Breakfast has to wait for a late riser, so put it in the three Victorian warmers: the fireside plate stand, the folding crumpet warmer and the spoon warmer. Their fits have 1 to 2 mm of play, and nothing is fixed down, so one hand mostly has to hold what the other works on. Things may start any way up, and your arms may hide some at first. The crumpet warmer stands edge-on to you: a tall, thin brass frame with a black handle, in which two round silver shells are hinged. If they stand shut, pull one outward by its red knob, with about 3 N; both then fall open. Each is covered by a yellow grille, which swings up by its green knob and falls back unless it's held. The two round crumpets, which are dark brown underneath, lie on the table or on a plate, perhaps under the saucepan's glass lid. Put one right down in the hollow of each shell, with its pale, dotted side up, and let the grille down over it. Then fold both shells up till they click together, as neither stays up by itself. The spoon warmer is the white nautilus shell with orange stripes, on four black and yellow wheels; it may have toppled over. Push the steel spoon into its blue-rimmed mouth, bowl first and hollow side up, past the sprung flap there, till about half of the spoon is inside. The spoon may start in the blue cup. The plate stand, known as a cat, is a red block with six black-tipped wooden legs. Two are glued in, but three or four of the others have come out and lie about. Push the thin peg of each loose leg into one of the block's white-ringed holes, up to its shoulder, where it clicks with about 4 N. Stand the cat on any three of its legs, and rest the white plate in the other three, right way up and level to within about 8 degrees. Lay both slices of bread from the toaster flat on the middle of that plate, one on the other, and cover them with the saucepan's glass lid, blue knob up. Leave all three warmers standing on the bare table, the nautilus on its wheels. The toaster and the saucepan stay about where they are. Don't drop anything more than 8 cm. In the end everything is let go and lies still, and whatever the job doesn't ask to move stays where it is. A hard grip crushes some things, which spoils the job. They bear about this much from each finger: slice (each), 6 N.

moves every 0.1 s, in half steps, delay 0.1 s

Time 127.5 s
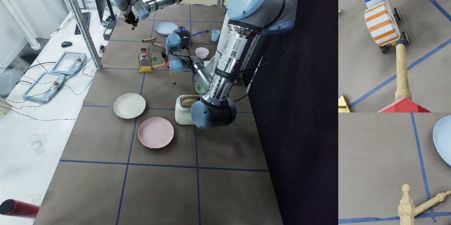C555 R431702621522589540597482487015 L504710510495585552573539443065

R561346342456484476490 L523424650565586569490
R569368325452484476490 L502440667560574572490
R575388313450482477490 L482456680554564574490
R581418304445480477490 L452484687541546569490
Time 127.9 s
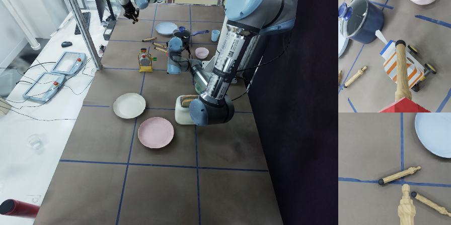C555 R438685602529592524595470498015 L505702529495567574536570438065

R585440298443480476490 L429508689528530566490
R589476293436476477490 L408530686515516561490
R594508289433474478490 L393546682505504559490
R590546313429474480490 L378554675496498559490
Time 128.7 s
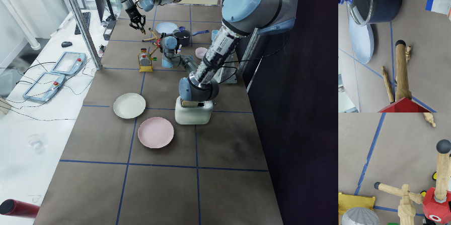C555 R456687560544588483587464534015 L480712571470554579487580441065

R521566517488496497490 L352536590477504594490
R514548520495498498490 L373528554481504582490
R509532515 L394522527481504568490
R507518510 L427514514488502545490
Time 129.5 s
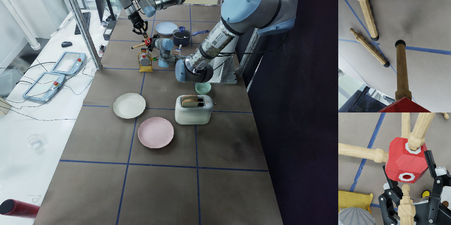C555 R459695562545587479586464537015 L459718581448543574452557433065

L492492502
L495492503
L496494502
L499496503
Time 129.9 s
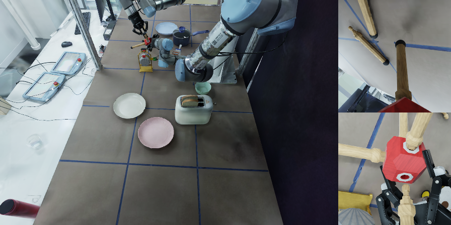C555 R459696562545587479586464537015 L458717581448543574452557433065

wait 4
R499502503
R498504505497500499490
R498508510497502497490
R497512512
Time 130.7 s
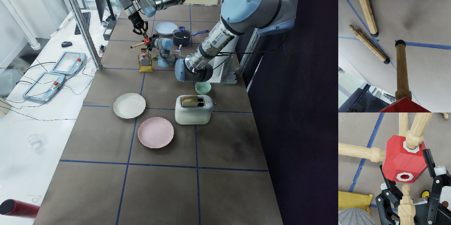C555 R459696562546587479585464537015 L458717582448543574452557433065

R497516517
R498516519
R498516519
R498516519
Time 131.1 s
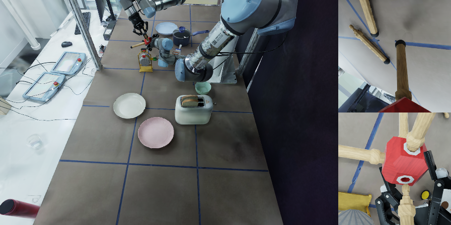C555 R459697563546586478585463537015 L458717582448543574452557433065

R498516519
R498516519
R498516519
R498516519
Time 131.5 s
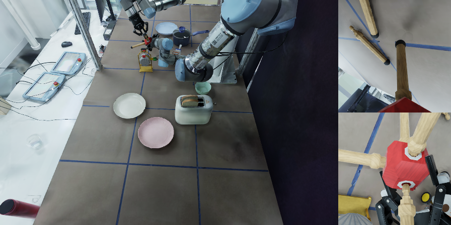C555 R459699565546586478585464537015 L458717582448543574452557433065

R499516516
R499514516
R499516516
R499516516
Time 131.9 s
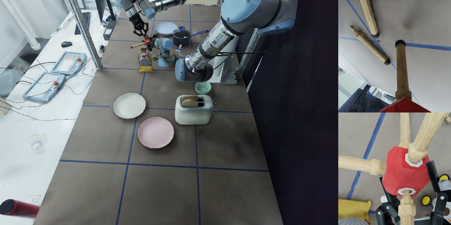C555 R459701566546586478585464537015 L458717582448543574452557433065

R500512513
R498510510
R500508509
R499506507
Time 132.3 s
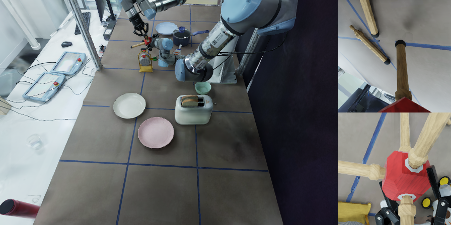C555 R459702567546586478585464537015 L458717582448543574452557433065

R499506507
R500504504
R499502503
hold
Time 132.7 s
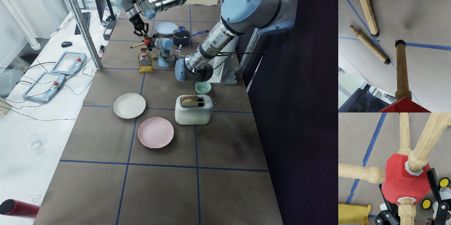C555 R459702568546586478585464537015 L458717582448543574452557433065

hold
R500500500502500499525
R500500500502500499525
R500500500500500500525
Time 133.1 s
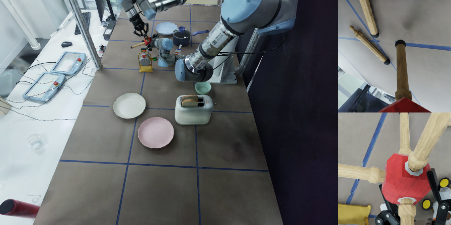C555 R459702568546586478585463537015 L458717582448543574452557433065

R500500500500500500525
R494482501500498500518
R485468505
R474448510
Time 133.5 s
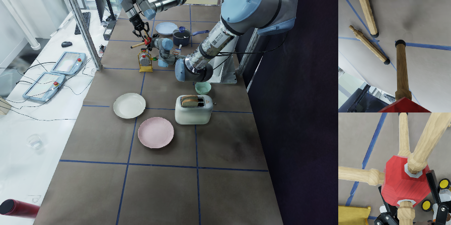C555 R459702568547586478585463537040 L458717582448543574452557433065

R463430515
R463432515 L508498498497496497490
R468440512 L514496498496494495490
R477456508 L534490497490484487490
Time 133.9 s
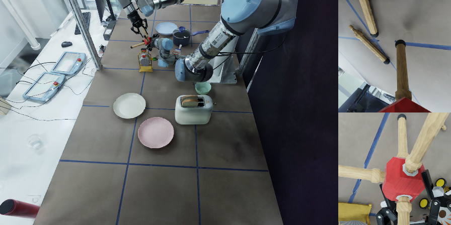C555 R455695570547586479585463537040 L458717581447543573453556432065

R485472505 L552486498486476480490
R489484505502504499500 L575478496480462467490
R490492507504506498500 L591472493476448458490
R483498521515518495500 L605468489475436446490
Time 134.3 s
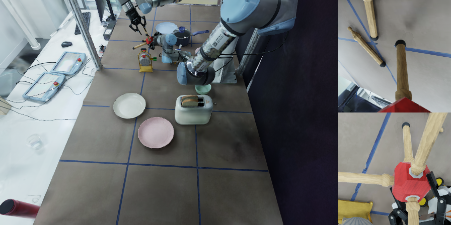C555 R454692571547586479585462537040 L464715581444553564466556424065

R477502535525530493500 L612466485475426437490
R465510567546550490500 L610468485479418426490
R456516595560566488500 L605470484485414419490
R451526628573580486500 L591470491495410414490
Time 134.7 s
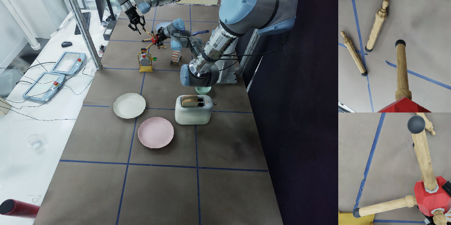C555 R451694576547587483588456519040 L476712580445574540507551414065

R449532651582588486500 L576478493503406411490
R453548669585592489500 L553486495513406410490
R456560681588594490500 L530492497523404412490
R465582686590592494500 L505502502536404415490
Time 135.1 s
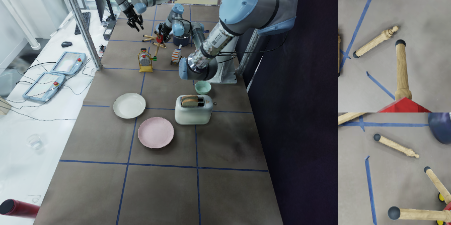C555 R445699594548587496583452471040 L484711579464590524555541428065

R471600690589592496500 L483512506544404420490
R479624684585588498500 L456522509554404426490
R487642678584584501500 L435528512564404433490
R495650656576574502500 L413538512568408442490
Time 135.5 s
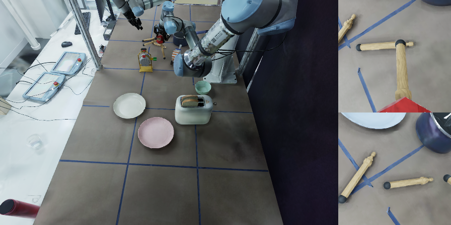C555 R441711616551586509563470428040 L482712580483593532589528465065

R501654636568566504500 L395548507570412452490
R508636602554550503500 L401546504562426462490
R507612576542538505500 L409542503554438473490
R505574544528524503500 L436530499536458483490
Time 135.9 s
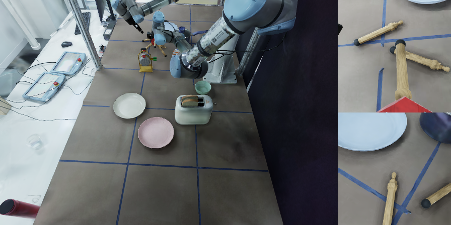C555 R442729632554583518542493409040 L470718581485584552599515504065

R504546522517514503500 L458518500524474489490
R502524510509508500500 L477510498513486494490
R501512502 L488504499505494497490
R499504498 L494500501
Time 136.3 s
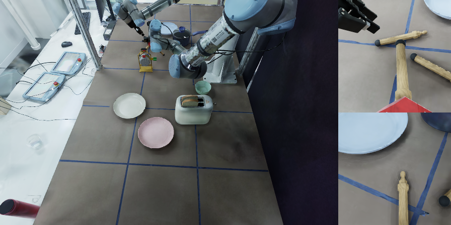C555 R442734636554582521536500407040 L465720581483580558598510516065

R500502496
R499500494
R500500496 L499498503
L502496504
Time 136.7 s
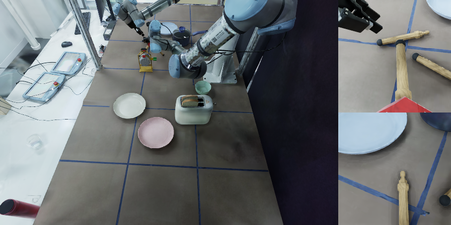C555 R442735636554581521536500407040 L464721581482580558598510517065

L502496504
hold
hold
hold
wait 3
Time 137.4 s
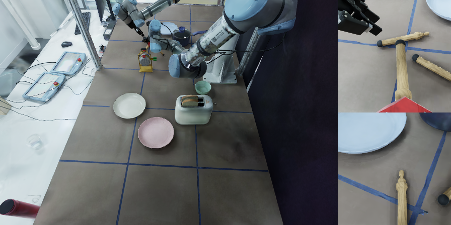C555 R442735635554581521536500407040 L465720581482579558598510516065

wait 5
R509510505
R519518509
R519518507
R515516504
R510510502
R506506499
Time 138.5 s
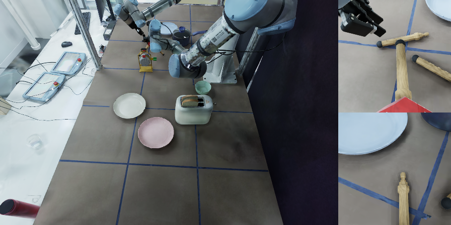C555 R444736637554581521536500407040 L465720581482579558598510516065

R504502498
hold
hold
hold
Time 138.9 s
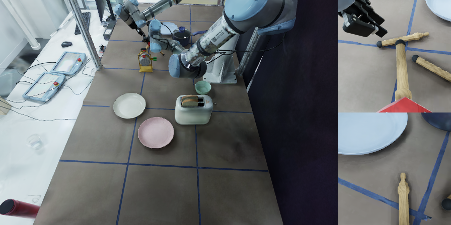C555 R445737637554581521536500407040 L465720581482579558598510516065

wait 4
R509510505501500497500
R519520509504500494500
R542542518507500486500
R561560527508500479500
